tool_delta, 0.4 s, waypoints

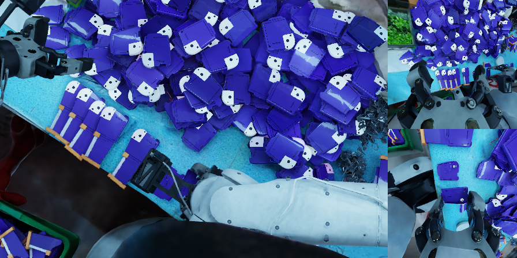R 0 978 55, -21 96 18, 53 -4 85, 57. L -208 837 282, 63 68 39, 73 -33 -60, 101. Camera 1050, 0 99 17, 100 0 0

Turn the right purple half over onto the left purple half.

R505522448493550501487 L488564518459480486485
